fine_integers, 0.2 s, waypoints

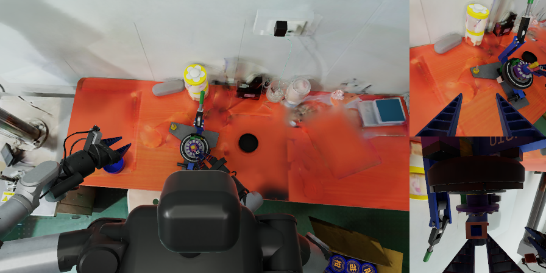R 322 -11 161, 77 63 -12, -64 75 -16, 17. L 347 262 254, 62 -61 -49, -59 -78 23, 50. Camera 41 -34 1244, 31 0 -95, -1 -100 0
32235,-1090,16060,-7009,15528,3929,1720,34733,26204,25359,22717,-5956,11957,4962

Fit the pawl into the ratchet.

32275,-923,16053,-7039,15502,3969,2982,34685,26174,25394,22705,-5942,11974,5032
